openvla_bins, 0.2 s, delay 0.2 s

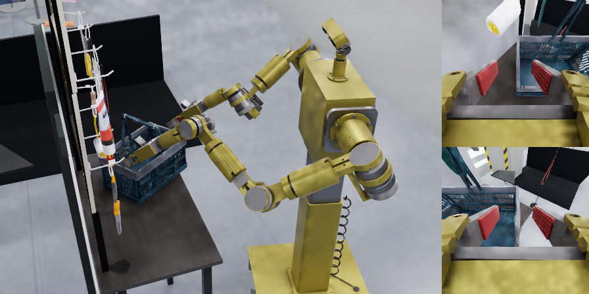R -183 -100 2056, -64 29 72, 56 -47 68, 56. L -323 44 1838, -64 28 72, 56 -47 68, 57. Base. Camera 1283, 0 -83 -56

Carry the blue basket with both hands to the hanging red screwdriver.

125 132 136 128 128 128 154 124 133 135 128 128 128 152 128 128 128
